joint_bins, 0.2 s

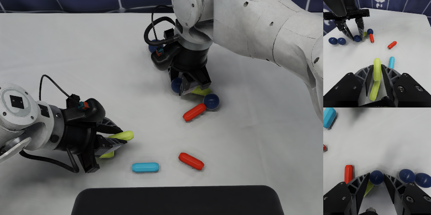R joints -11 -82 -18 -45 19 2 65, 496 -18 25, -10 18 -98, 87 50 0, 34. L joints 65 -25 -37 -112 -33 29 -32, 350 104 68, 21 -63 -75, -95 -31 0, 19. Camera 4 3 854, 46 2 -89, 1 -100 -2

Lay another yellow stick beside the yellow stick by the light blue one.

128 128 128 128 128 128 128 69 124 133 131 130 136 119 113 17
